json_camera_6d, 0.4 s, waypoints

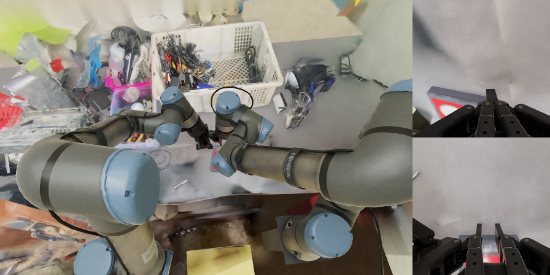R 75 27 1007, 3 44 90, 99 11 -8, 20. L 15 38 1009, 43 58 69, 14 -80 59, 0. Camera 952, -2 -42 -91
{"right": {"position": [0.075, 0.027, 1.007], "rotation": [0.136, -0.891, 0.434, 0.990, 0.110, -0.084], "gripper": 0.020}, "left": {"position": [0.015, 0.038, 1.009], "rotation": [-0.892, 0.160, 0.423, 0.137, -0.796, 0.590], "gripper": 0.000}}

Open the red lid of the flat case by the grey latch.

{"right": {"position": [0.072, 0.021, 0.983], "rotation": [0.124, -0.958, 0.257, 0.991, 0.108, -0.075], "gripper": 0.000}, "left": {"position": [0.014, 0.038, 1.009], "rotation": [-0.892, 0.160, 0.422, 0.137, -0.795, 0.590], "gripper": 0.000}}
